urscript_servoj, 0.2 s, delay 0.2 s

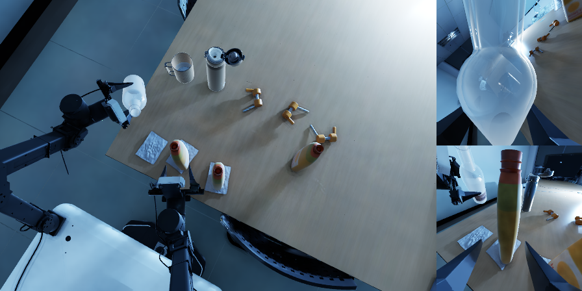R joints 45 98 36 52 17 2, 357 -16 115, 86 46 -21, 47 -88 1, 72. L joints 0 106 55 43 33 52, 502 218 165, 84 -53 -11, -44 -54 -72, 72. Camera 306 -190 973, 21 11 -97, 46 -89 0
servoj([0.7767, 1.7075, 0.6215, 0.9119, 0.2991, 0.0346]) # right
rq_move(39) # right
servoj([-0.0051, 1.8427, 0.9665, 0.7455, 0.5795, 0.9001]) # left
rq_move(38) # left

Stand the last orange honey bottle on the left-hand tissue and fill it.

servoj([0.7349, 1.3144, 0.2776, 0.9516, 0.3817, 0.0339]) # right
rq_move(38) # right
servoj([0.1231, 1.8959, 1.0490, 0.6658, 0.7648, 0.9041]) # left
rq_move(162) # left
